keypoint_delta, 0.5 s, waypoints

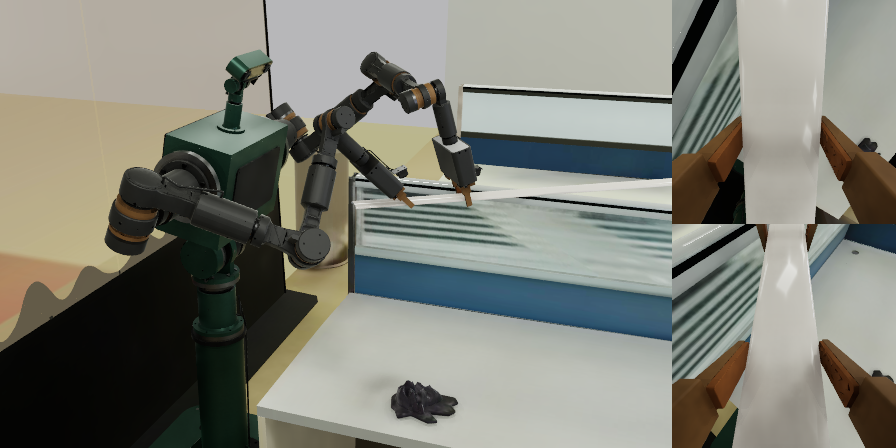R 166 596 1800, 69 70 18, 25 0 -97, 46. L 311 601 1832, 28 96 8, 24 1 -97, 46. Base. Camera 939, 0 34 94, 100 0 0

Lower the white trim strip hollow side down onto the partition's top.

R500500500494501525507501475 L500500500508500475493500525 B500500500
